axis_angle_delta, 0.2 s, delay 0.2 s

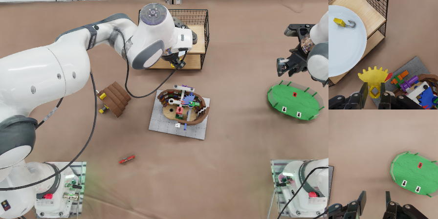R 361 -408 281, 1 -1 -100, 0 -100 1, 34. L 435 8 248, 17 -17 -97, -72 -69 0, 21. Camera -41 28 1065, 32 2 -95, -1 -100 -3

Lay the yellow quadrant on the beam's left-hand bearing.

right position: 0.0 0.0 0.0; gripper: 3.4
left position: -9.4 1.4 0.6; rotation: -0.04 0.02 -1.00 7.5; gripper: 0.0
